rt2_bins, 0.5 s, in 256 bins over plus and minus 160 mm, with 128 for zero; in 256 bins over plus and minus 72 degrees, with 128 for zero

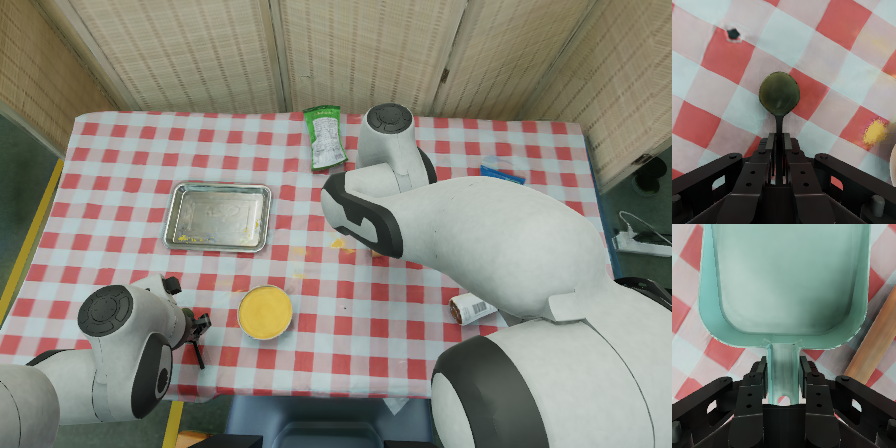R 604 -95 66, 0 0 -100, -80 -60 0, 26. L 304 276 42, 0 1 -100, 45 -89 -1, 6. Camera 231 -25 878, 37 1 -93, 4 -100 1

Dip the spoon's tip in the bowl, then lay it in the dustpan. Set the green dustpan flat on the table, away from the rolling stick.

0 128 128 163 128 128 128 254 128 128 162 128 128 128 254
